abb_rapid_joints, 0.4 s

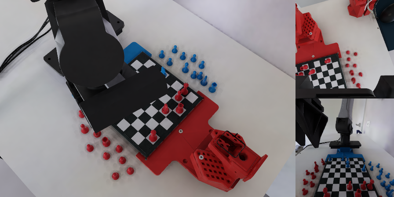R joints -29 68 51 -51 -4 -11, 201 -105 154, 37 -12 -92, -29 -96 0, 40. Camera 377 -208 560, -30 34 -89, 75 66 0
MoveAbsJ [-28.6,68.1,51.4,-50.9,-4.3,-11.0], vmax, fine, tool0;
g_MoveTo 40.0;

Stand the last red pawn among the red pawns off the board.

MoveAbsJ [-14.1,66.5,59.2,-72.4,-0.9,-6.8], vmax, fine, tool0;
g_MoveTo 40.3;
